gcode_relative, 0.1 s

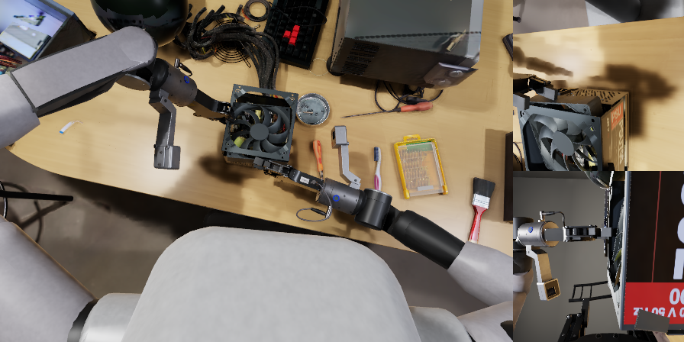R 271 24 128, 31 95 0, 1 0 -100, 37. L 373 105 120, -2 -49 -87, 10 87 -49, 12. Camera 120 25 834, 19 1 -98, 5 -100 0

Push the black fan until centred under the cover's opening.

T1 G91 G1 X2.1 Y0.3 Z0.1 A0.1 B0.1 C-1.6 S37.8
T2 G91 G1 X0.0 Y0.0 Z0.0 A0.0 B0.0 C0.0 S0.0
